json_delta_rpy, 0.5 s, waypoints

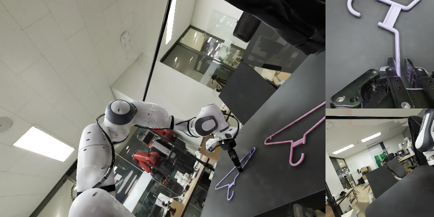R 519 128 15, -33 48 -82, 82 57 1, 21. Camera -53 -562 327, 68 71 19, 48 -23 -85

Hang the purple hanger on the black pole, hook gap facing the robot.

{"arm": {"position": {"x": 4.8, "y": 0.9, "z": 37.3}, "rotation": {"roll": 0.7, "pitch": 1.5, "yaw": -1.3}, "grip": 0.00}}
